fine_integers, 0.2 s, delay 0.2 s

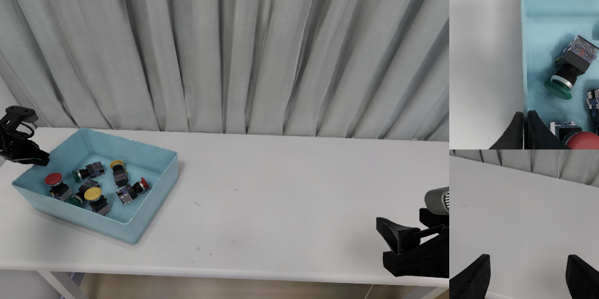R 218 -266 254, 84 11 -53, 18 -98 9, 59. L 486 447 96, 39 -19 -90, -33 -94 6, 3. Camera 10 -5 567, 75 -1 -66, 0 -100 2
21786,-26563,25371,-27142,-3167,-15244,5901,48575,44702,9587,29026,-4736,6471,321

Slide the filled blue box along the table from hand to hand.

22481,-27275,25836,-26474,-1249,-15632,5963,48362,44596,9793,29097,-5012,6382,0
